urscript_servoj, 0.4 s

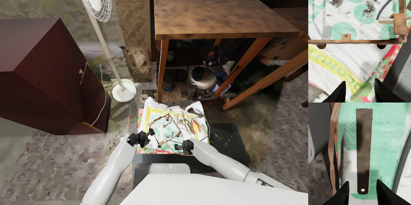R joints -3 -34 55 76 34 -33 44, 295 -198 50, 0 -1 -100, 100 -1 0, 32. L joints -17 23 -20 -99 -26 33 45, 347 118 203, 22 -41 -89, -88 -48 1, 33. Torso joints -371. Base. Camera 161 62 1072, 51 1 -86, 0 -100 -1
servoj([-0.0470, -0.5953, 0.9576, 1.3301, 0.6005, -0.5695, 0.7605]) # right
rq_move(164) # right
servoj([-0.3044, 0.4029, -0.3576, -1.7286, -0.4595, 0.5838, 0.7937]) # left
rq_move(161) # left
set_torso([-0.371])
set_base([0.000, 0.000, 0.0000])

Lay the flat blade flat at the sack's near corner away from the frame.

servoj([-0.0490, -0.5769, 0.9576, 1.2921, 0.6005, -0.5533, 0.7461]) # right
rq_move(160) # right
rq_move(159) # left
set_base([0.000, 0.000, 0.0006])
